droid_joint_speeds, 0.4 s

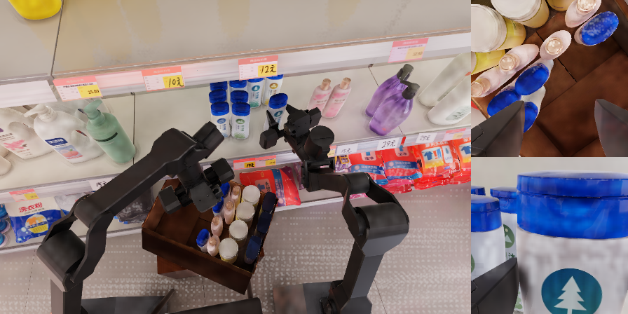R joints 4 119 53 64 -20 -1, 527 -214 133, 91 41 -3, 41 -91 1, 51. L joints -42 124 109 -74 10 112, 296 8 80, -12 -14 -98, -44 89 -7, 37. Camera 56 -58 781, 45 -3 -89, -6 -100 1

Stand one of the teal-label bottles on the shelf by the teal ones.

[0.07, 0.39, 0.63, -0.24, 0.09, 0.04, 0.53, -0.14, 0.32, 0.08, 0.19, -0.27, 1.30, 0.57]
